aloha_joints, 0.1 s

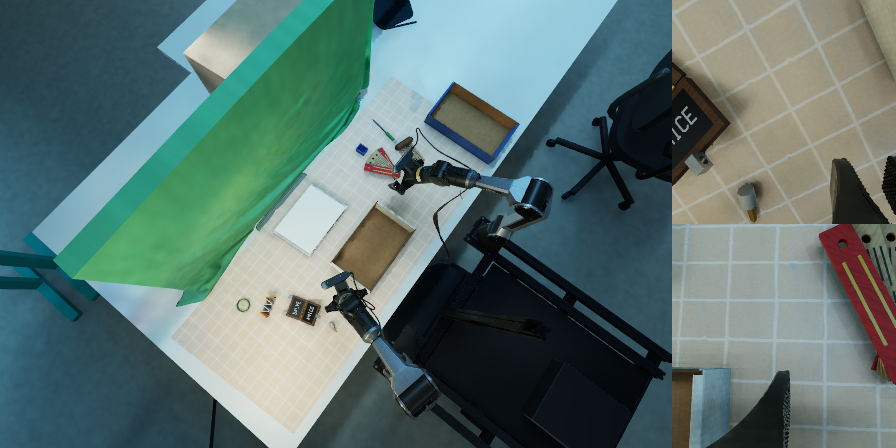R joints 11 95 -60 -2 29 9, 397 -229 111, 49 8 -87, 5 -100 -6, 82. L joints -16 85 -57 0 59 15, 282 234 112, 12 -3 -99, -45 -89 -3, 21. Camera 319 238 1218, 13 -16 -98, -78 -63 0
[-0.279, 1.475, -1.000, -0.001, 1.023, 0.258, 0.21, 0.184, 1.659, -1.045, -0.027, 0.514, 0.162, 0.82]

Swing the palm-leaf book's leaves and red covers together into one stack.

[-0.180, 1.463, -1.011, 0.025, 1.104, 0.285, 0.30, 0.123, 1.709, -1.049, 0.026, 0.419, 0.027, 1.00]
